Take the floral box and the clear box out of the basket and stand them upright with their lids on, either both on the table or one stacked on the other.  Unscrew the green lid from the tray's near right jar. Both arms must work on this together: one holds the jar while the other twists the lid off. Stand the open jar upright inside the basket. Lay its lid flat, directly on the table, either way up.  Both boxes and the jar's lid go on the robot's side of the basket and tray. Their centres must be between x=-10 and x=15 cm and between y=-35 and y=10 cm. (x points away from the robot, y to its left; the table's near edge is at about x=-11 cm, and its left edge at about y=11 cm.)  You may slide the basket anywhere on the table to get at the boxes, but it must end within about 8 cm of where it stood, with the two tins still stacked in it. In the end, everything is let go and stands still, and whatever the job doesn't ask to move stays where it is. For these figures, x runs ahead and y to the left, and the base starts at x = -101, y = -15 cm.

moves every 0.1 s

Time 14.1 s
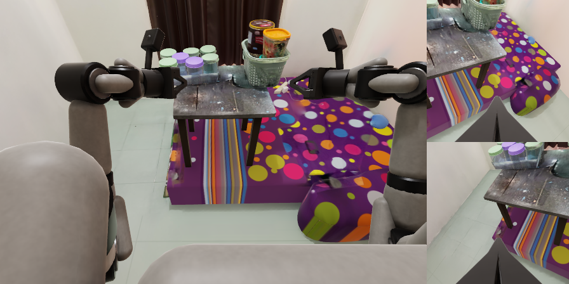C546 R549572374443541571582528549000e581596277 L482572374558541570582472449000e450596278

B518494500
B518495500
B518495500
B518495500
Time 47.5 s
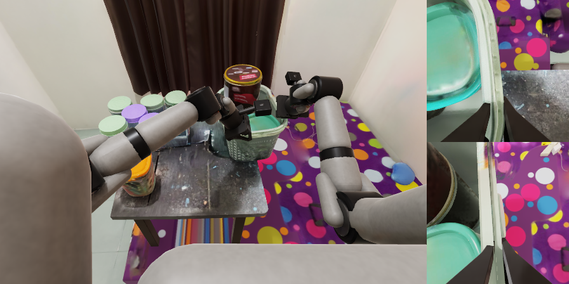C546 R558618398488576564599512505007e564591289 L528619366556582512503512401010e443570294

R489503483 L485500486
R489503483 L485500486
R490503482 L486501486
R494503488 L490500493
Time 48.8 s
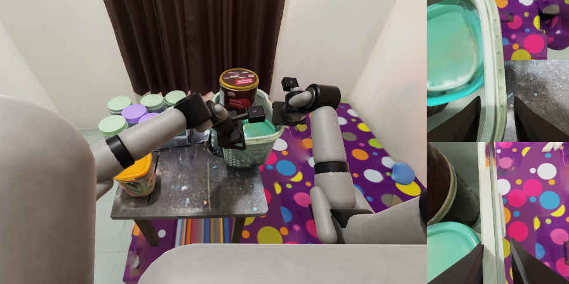C546 R554620390488578562599512504023e561595286 L522619360553584512506511401033e437568291

R499500502487496499500 L498470500491497510500
R499493505490497500500 L504467502495499507500
R498490506491497500500 L503481509494499508486
R498496503487496500500 L495498511489498510486
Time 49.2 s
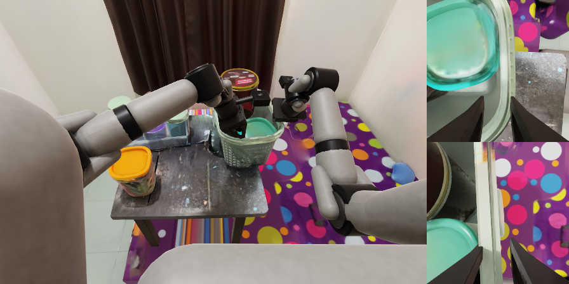C546 R555620391487588547599511506023e562587293 L521611363542591505509501400022e442559298

R499496503489497500500 L496496512492498509493
R500492504493498500500 L499492513497499506482
R501495502494498500500 L500498509496500505482
R504498501494499499500 L497502508496499505495
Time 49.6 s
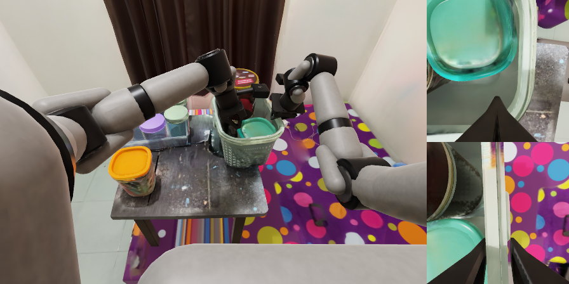C546 R554619392484592536599514508023e564578300 L519609369533594500512496401000e449553303

R504498501496499498500 L499501506497500504500
R501497501496499499500 L500499505497500503500
R501498501496498499500 L500499506497500503500
R500498501496498500500 L500501505497500503500
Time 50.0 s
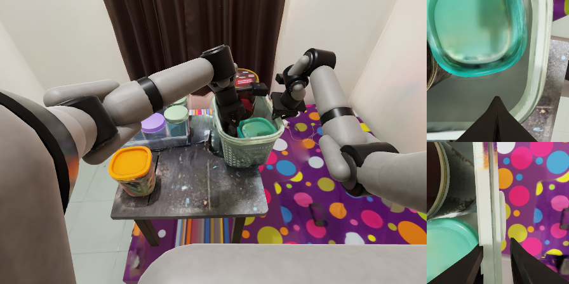C546 R554619392485594530599513508023e565573303 L518610372529596496514492401000e453550305

R500497501497499500500 L500501504498501503500
R500497501
R499498500
L501500498
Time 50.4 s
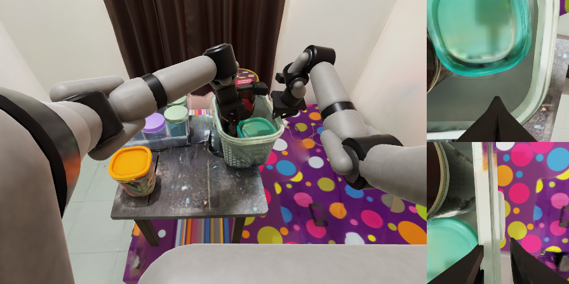C546 R555619392486595528599513508023e565570304 L518610373527596495514491401000e455549306

L501500498
hold
hold
R499507499499499500500 L501512499
R500514499 L501524498
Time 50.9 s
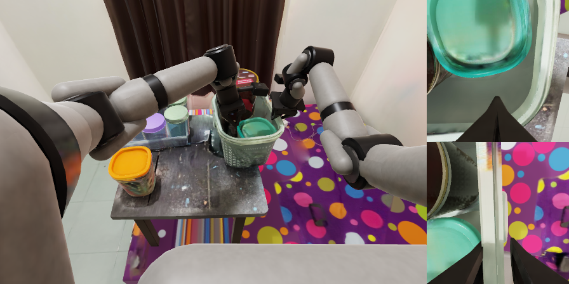C546 R554620392485595528599513509023e565570304 L518612373527596495513492401000e455550306

R501517498 L501532497499499500500
R502515499499500500500 L500534497
R500513495497499500500 L501526500
R502510491496499499500 L503519501
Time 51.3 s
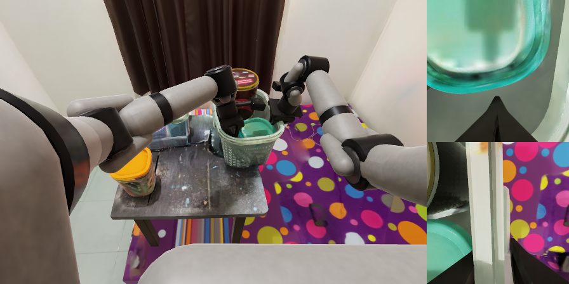C546 R553626391484595525599514509023e566570304 L518623372527596494513490401000e457556305

R503506491496499499500 L504516501
R502505490495499499500 L504515501
R500503490497499499506 L503508501
R498502490498498499506 L503501502
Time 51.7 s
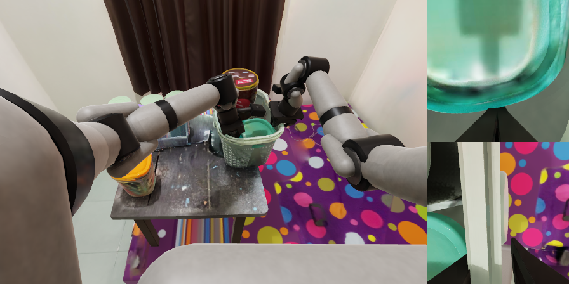C546 R554627388485597522599513510026e566570304 L519628372526596494514490401000e459558305

R496502491499498499517 L505497503
R494503490499498500515 L507497502
R490503489499497502509 L508497501
R487503488498496503500 L511495501
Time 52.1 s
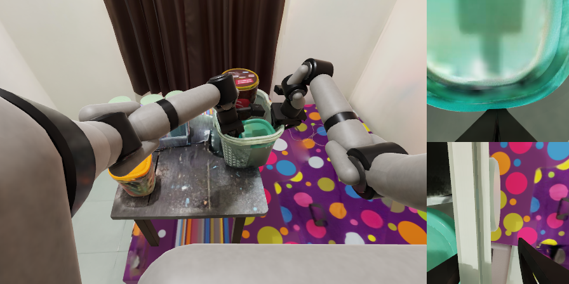C546 R556626386488597522599510511039e569573302 L518629373525597494515490402000e459558306

R487499490499496503500 L511490500
R487495493499497503500 L511486499
R490483498503495504500 L510475497
R492472501508493504500 L508463496500502498500
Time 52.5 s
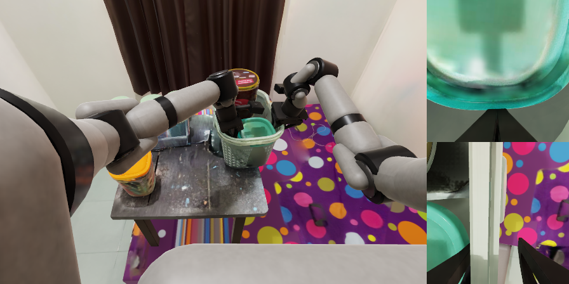C546 R555622385486596526598511515039e572574300 L517624373524597495516491402000e459557306

R494479501506495503500 L509471498500502498500
R494496497 L508487499
R492504495498498502500 L508497496
R492502497 L508498496
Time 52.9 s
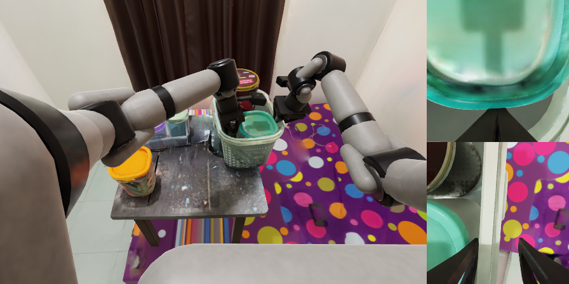C546 R556618386485594529598510518040e575574299 L518619374524597496515492402000e458553306

R492502497 L508497496
R491500498 L508498496
R491500498 L508498496
R492500498 L508497496
R491500498 L508497496
R491500498 L508498496
R492500498 L508498496
R492500498 L508497496
R492500498 L508497496
R489484499501492505500 L508481495499504494500
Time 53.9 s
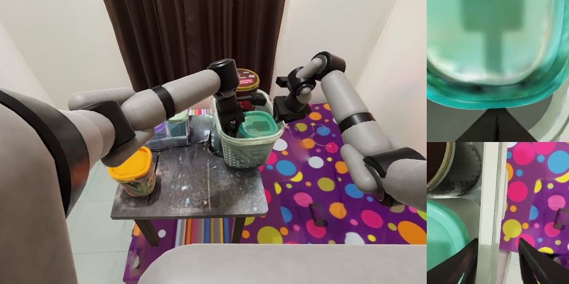C546 R555619385483595528597511519040e577572299 L517619373525597495515491402000e457553306

R487467500504485508500 L509465495498507490500
R487452504507483509500 L511452498498508487500
R488446507508483510500 L513447500499508487500
R485451504506482510500 L512450497499508488500
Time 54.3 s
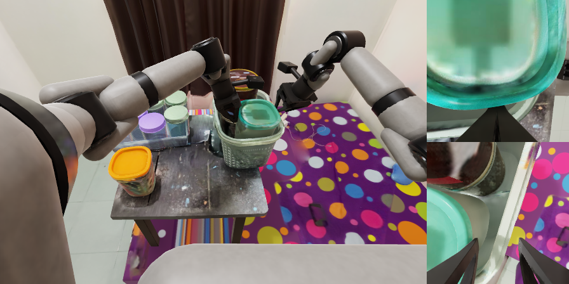C546 R554604386468590529589519540040e589559298 L517605373536592488506485401000e452549305

R484452502506482509500 L513452496499508487500
R483451502507482509500e516450496 L514450496500509487500
R480451500506481510500e511453495 L513450496500509488500e494479499
R477457486504484509500 L510457484500507489500e486479494
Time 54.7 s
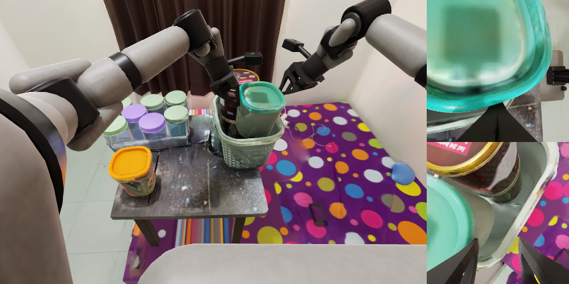C546 R553588387454584527577523559040e596542296 L518588371548586482495482402000e447543304

R472463474504486508500 L506464474501505492500
R470480464502490506500 L501480466501503495500
R470492460500494505500 L501491464501501497500
R471500456498494504500 L500495462
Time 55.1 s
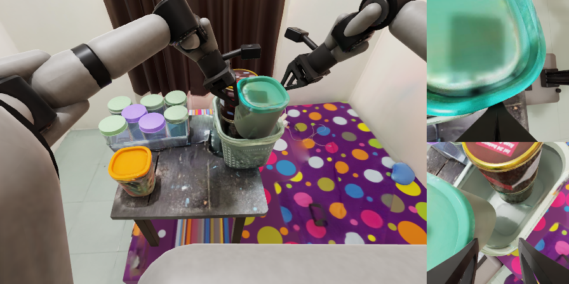C546 R549581376451582529573521565040e603541290 L515582358551584481493482402000e437540298

R475501470497494505500e508500491 L504496476
R474498470498494505500e508496491 L504494477502502498500
R473495463499495504500 L502493470503501498500
R471493456500494504500 L499493463502501498500
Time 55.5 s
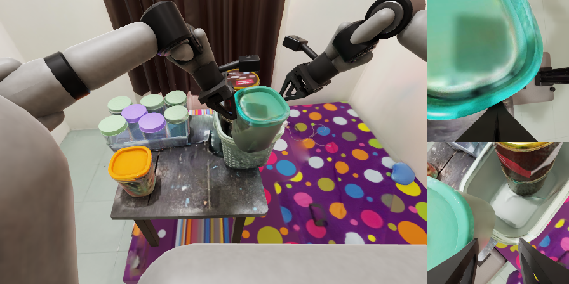C546 R546581366451583528572520566040e608541285 L513583346551584480492481402000e429540292

R475497469498494505500 L501493481502500497500
R475502470498495505500 L502498482502500497500
R473505463498495505500 L500501476503500498500e486496484
R472509455497494505500e511495484 L498503468e484493481
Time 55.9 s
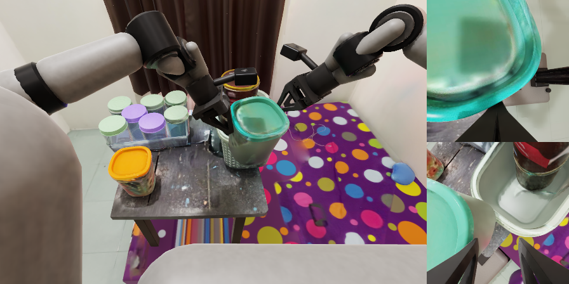C546 R542583357451582528572520567040e612542280 L510585336551583480494481402000e423540286

R475520464497494505500e507501488 L500514479
R479529474497495505500 L504525489502501498500
R480534479497495505500 L505529494502501498500
R480535481496495505500 L506530497503501498500
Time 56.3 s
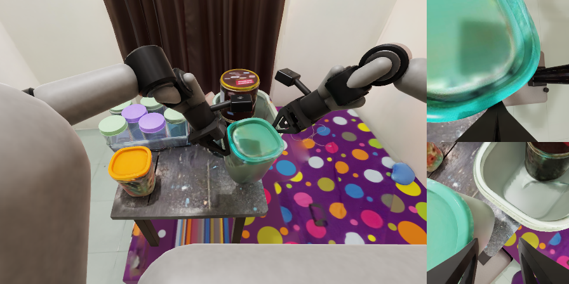C546 R541596351450582527571520567040e614545276 L509597330551583479494480402000e420543282

R481533485497495505500 L506530500503501498500
R482534488498496505500 L506530503503501498500e503511500
R482521488497496505500 L507516504503501498500e503503502
R483520488497496505500 L507515505503501498500
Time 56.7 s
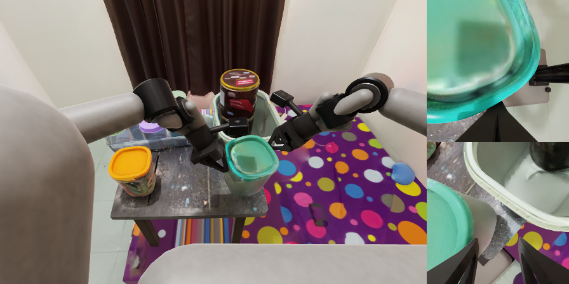C546 R540608350450582526570521568040e613552275 L508610329551583479493479402000e421548281

R484525492499496504500 L508520507504501497500
R484537488497497504500 L509529504503501497500
R484524486496497504500 L509517501502500498500
R484519490498497505500 L509515502502500498500
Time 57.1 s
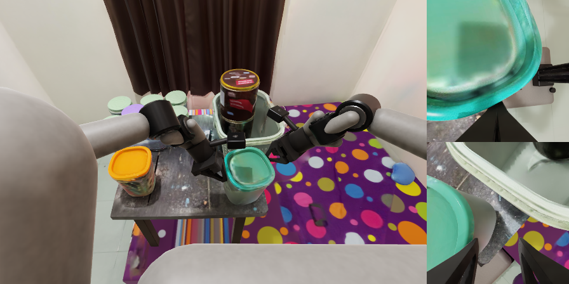C546 R540619350450582526570521568040e612557274 L508621329551583479494480402000e422553281

R484523494499497505500 L509518506504501498500
R484525490497497504500 L510519503503501497500
R484519487497497504500 L510513500501501497500
R484508493499497504500 L510505503502501497500
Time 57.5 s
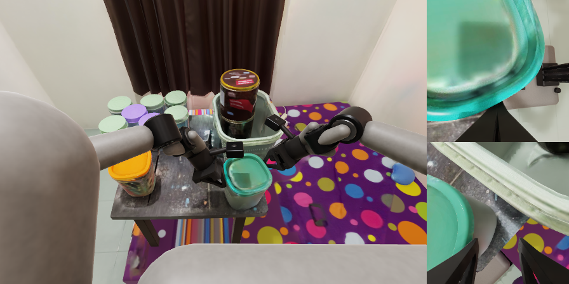C546 R540627350449582526570521569040e611561274 L508629330551584480494480402000e423557281

R485510491498498504500 L510504503503501497500
R489508491497497504486 L503500499502501498500
R492505491497497504486 L498497496
R497502495498498502493 L493496494
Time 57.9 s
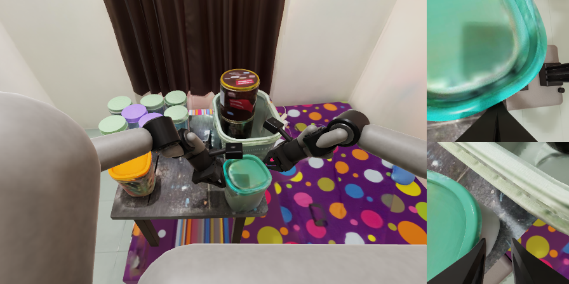C546 R538629349446581523567525570025e611562274 L507630330552583481492483402000e422557280

R501502499 L495497496
R503501501500500500485 L494498497
R504500502501500500485 L495498496
R507500503501500499492 L493498496
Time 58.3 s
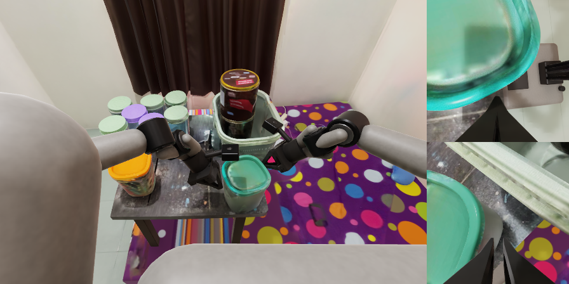C546 R537628348444580522566527571009e611562274 L505629328552583481491483402000e421555279

R508501504 L493499496
R509501504 L493499495
R509500505 L494498496
R507499504 L497498497
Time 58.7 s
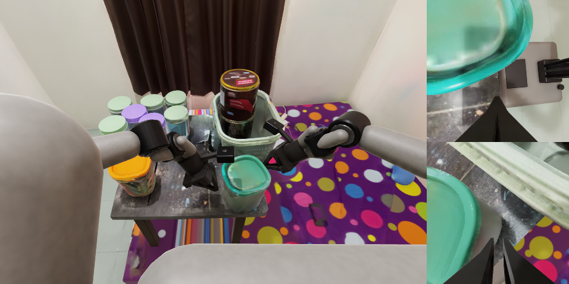C546 R538629348444580521565527571009e611562274 L502630327552584481491483402000e419554277

R506500504 L499498499
R505499504 L501497499
R505499503 L500498499
R504499503 L501498499
R504499503 L500498499
R504499503 L501498499
R504499503 L501498499
R504499503 L501498500
R504499503 L501498500
R503499502 L501498499
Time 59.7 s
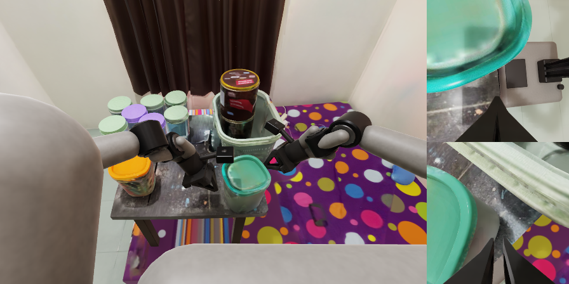C546 R539630348444580521566527570009e611561274 L502630327552583481491483402000e419554277

R502499502 L501498499
R502499502 L501498499
R501499502 L501498500
R501499502 L501497500
R501499502 L500498499
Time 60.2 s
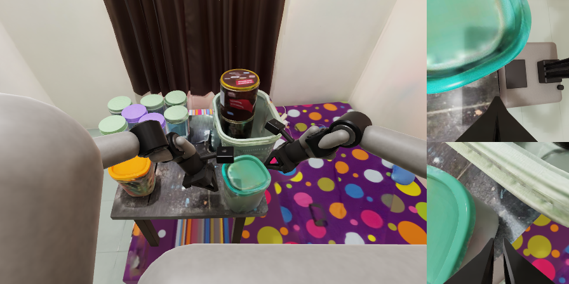C546 R539630349445580522566526570009e611561274 L502629327552583481492483402000e419554277

R501499501
R501498501
R501498502
R501498502
R500498501
R500498501
R500498501
R500475501502498503500 L491476501502495499500
R500452501504496505500 L481454502503490499500
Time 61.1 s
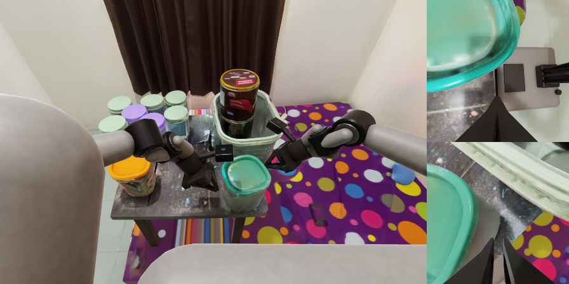C546 R540625348443579521564527571009e612559273 L501624325555582484496483402000e417550274

R499437505506495506500 L469449513504487501514
R498439505506495506500 L465454522504485502507
R495459503505494507510 L470474526503488502515
R492476503506494507510 L476490530502491501510
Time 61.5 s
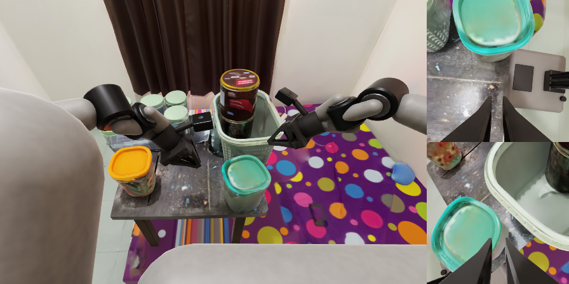C546 R538604351433571523556527579015e616549271 L489608335556583498513489401014e412537269

R492485503505494506506 L480499532501491500507
R494491500503496504500 L488499522501494500500
R495493502504496505513 L491498522501495499514
R493494502505494507513 L486499529501493499514
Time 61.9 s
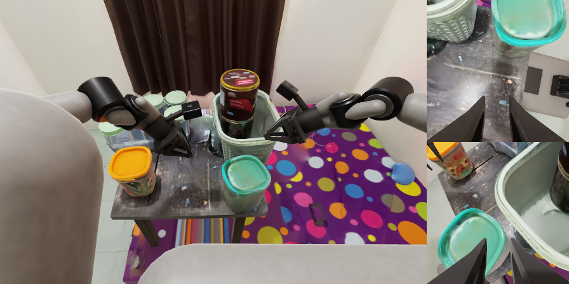C546 R535600352426563522547525584026e617548270 L483608345556583506523491403027e413538271

R493494502505493507507 L482500534502492500507
R495496501503496505500 L490500522501495499500
R495497503504496505513 L490501522501495499514
R492495504505494507513 L485501529501493500514
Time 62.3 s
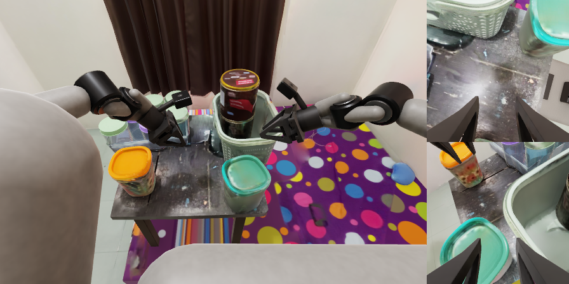C546 R532598352419555520538523590038e617550270 L477608356555582513532493406040e414541273

R492496505505494508508 L483500533501492500508
R492497503503496506500 L490499522501495500500
R491497502503496506513 L489499523501495500514
R489494504505494507513 L484500529501493500514
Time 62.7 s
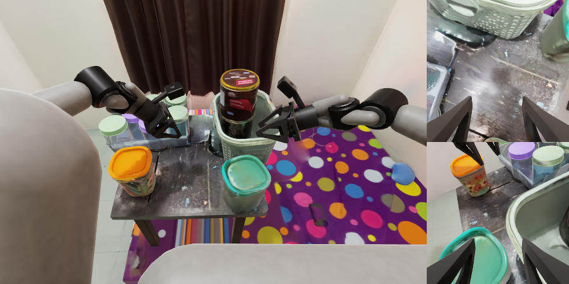C546 R529596354413547517529520593050e616554270 L472609367555581520541494409053e416545277

R489495505506494508507 L481500534502492500507
R492497503504496506500 L490499523501495500500
R492497502504495506513 L490499523501496500514
R490495504505494507513 L486498529501494500514
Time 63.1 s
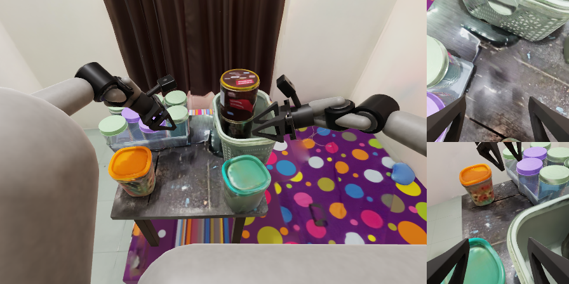C546 R526595355408538513520516597061e614559272 L466609378553581526549496413066e419548281

R488494505505494508508 L482498534502492500507
R491496503504495506500 L491498523501495500500
R491496503504495506513 L491499522501496500514
R490495504505495507513 L486499529501494500514
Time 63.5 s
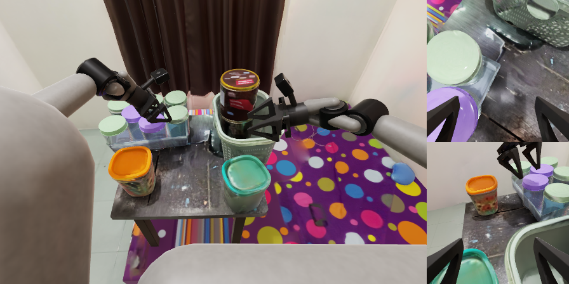C546 R522593357404529508511510599073e611564274 L459610388550580533558497418079e424551286

R488494505505494508508 L483498534502492500508
R491496503504495506500 L494496524502496499500
R491495504505495507513 L500506521501498499508
R489494504505494508513 L499514522501497500507
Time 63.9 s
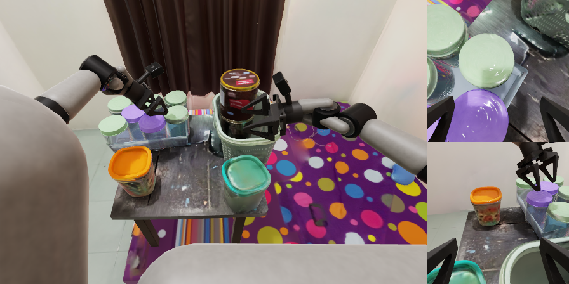C546 R519591358402519502502504600086e607569276 L454611399547579539564500423088e430553293

R488495504505494508507 L500515520501497499500
R491495502503496506500 L505509513
R496497502501499503500 L506509507
R499498501 L506509505
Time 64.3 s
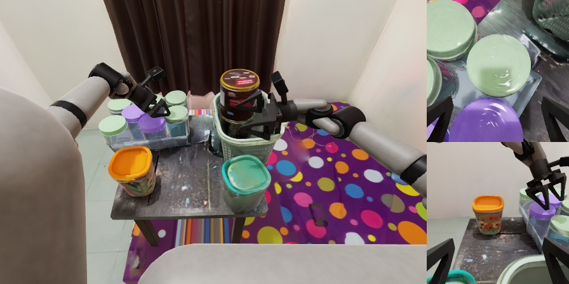C546 R516590359401513498498500600089e603573278 L455616404547579541566500425089e436556297

L507510504
L506509503
L505507502
L504506502
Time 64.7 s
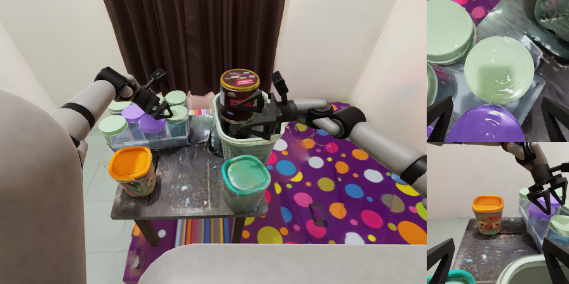C546 R516590359401513498498500600089e603573278 L456619405547578541566500425089e439557298

L504507502
L504507502
L505505501
L503503500
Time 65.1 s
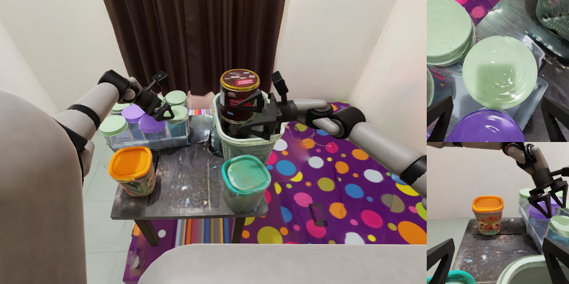C546 R516590359401513498498500600089e603573278 L457621406547578541566500425089e441557299

hold
hold
hold
hold
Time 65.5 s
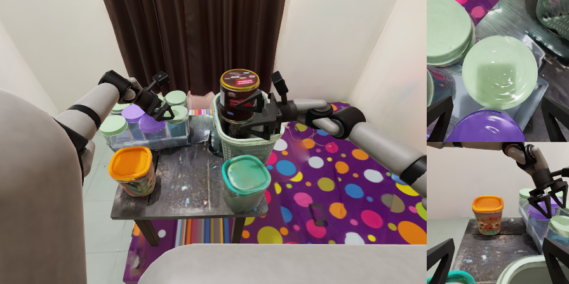C546 R516590359401513498498500600089e603573278 L457622406547578541566500425089e441558300

hold
hold
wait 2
L502507500500499501500
L503514500
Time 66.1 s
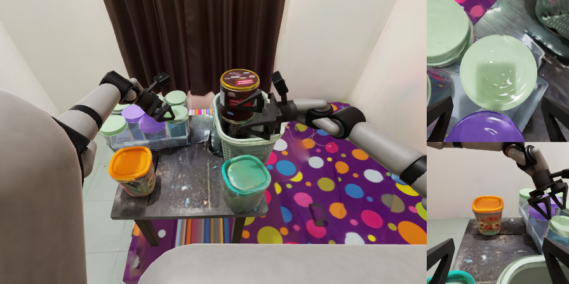C546 R516590359401513498498500600089e603573278 L458623406547579540565500424089e442558300

L504518500499498500500
L502518500
L502512501
L505506503
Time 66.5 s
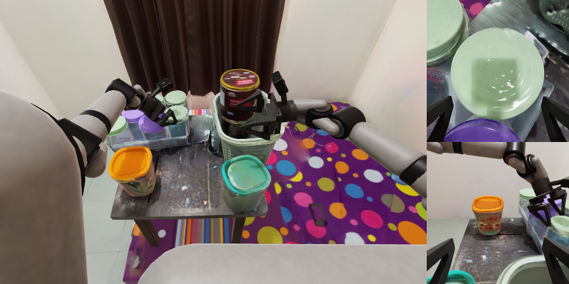C546 R516590359401513498498500600089e603573278 L458628406546579541566499425089e445560302

L506504504
L507503503
L507501504
L506500505
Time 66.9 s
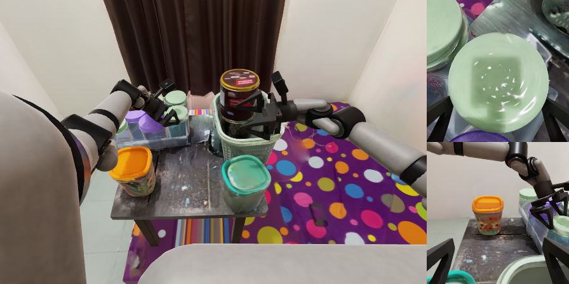C546 R516590359401513498498500600089e603573278 L460630408545579541567500426089e449559304

L507500504
L507500502
L504499501
hold
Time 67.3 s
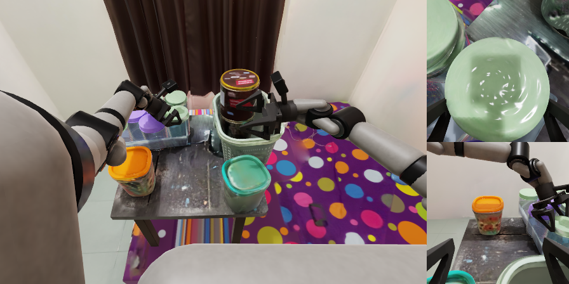C546 R516590359401513498498500600089e603573278 L462630409546579540567499426089e452559305

hold
hold
hold
L500499500500500500460
L500499500500500500460
